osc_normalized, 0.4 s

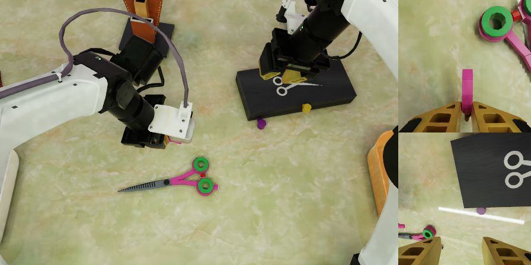R 383 -173 147, 0 28 -96, 1 -96 -28, 35. L 296 46 51, -2 -41 -91, -97 22 -8, 9. Camera 2 3 707, 42 -4 -91, -2 -100 4

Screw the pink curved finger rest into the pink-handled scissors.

[-0.072, 0.254, 0.003, 0.323, 0.532, -0.682, 0.39, 0.066, -0.204, 0.141, -0.228, -0.082, 0.531, 1.00]
